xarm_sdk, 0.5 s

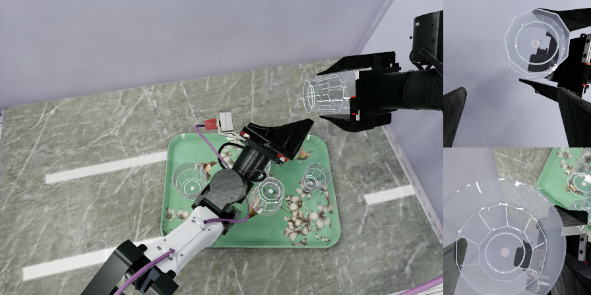R 426 -264 297, 59 25 -77, -80 4 -60, 76. L 397 -206 250, 63 -68 36, -42 8 90, 85. Camera 153 2 743, 41 -9 -91, -20 -98 1
right.set_servo_cartesian([425.8, -263.8, 297.0, -142.1, 12.7, -83.1])
right.set_gripper_position(746)
left.set_servo_cartesian([397.2, -205.9, 250.1, 68.2, -13.6, 48.3])
left.set_gripper_position(841)

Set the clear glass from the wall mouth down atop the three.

right.set_servo_cartesian([428.9, -264.8, 292.2, -142.8, 12.6, -83.4])
right.set_gripper_position(342)
left.set_servo_cartesian([398.5, -205.3, 271.0, 65.1, -12.5, 49.7])
left.set_gripper_position(845)
